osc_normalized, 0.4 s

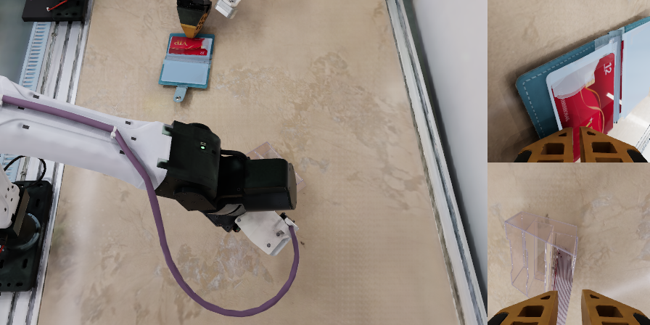R 404 -282 103, 29 28 -91, -66 -63 -41, 13. L 285 155 22, -19 -63 -75, -22 -72 66, 0. Camera 382 -537 753, 2 44 -90, 100 -3 1

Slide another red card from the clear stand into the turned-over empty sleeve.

[0.023, 0.006, -0.068, -0.007, 0.011, -0.054, 0.73, -0.002, -0.002, 0.000, -0.003, -0.001, 0.000, 1.00]
